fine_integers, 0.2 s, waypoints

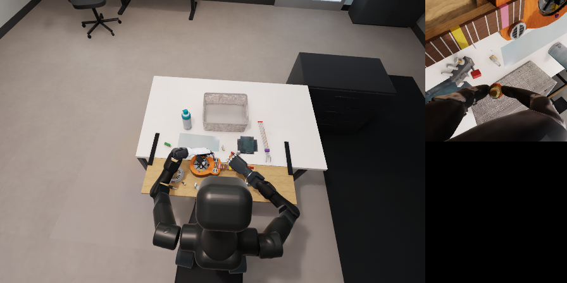R 479 -57 140, 63 31 -71, 16 85 50, 12, tips -16 98 166, -15 137 176, -33 104 137, -39 104 115, -53 104 115. L 445 65 159, -63 -65 -42, 69 -72 9, 36, tips 42 105 149, 42 166 146, 50 116 106, 63 116 91, 86 113 82. Camera -88 29 1286, 52 3 -86, 8 -100 2
47923,-5696,14022,4250,24096,5893,1193,-1616,9767,16605,-1521,13694,17575,-3339,10440,13673,-3892,10423,11529,-5346,10394,11470,44508,6538,15858,21743,7951,-13258,3583,4167,10528,14858,4183,16636,14589,4988,11632,10634,6259,11565,9112,8562,11332,8203

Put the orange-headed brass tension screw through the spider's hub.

47321,-6399,14533,3204,23490,5622,0,-1617,9766,16606,-1519,13674,17569,-3339,10440,13672,-3892,10423,11528,-5346,10394,11470,44464,3684,15577,22104,7155,-14063,4103,4167,10553,14850,4181,16604,14588,4988,11632,10633,6259,11565,9111,8558,11333,8197
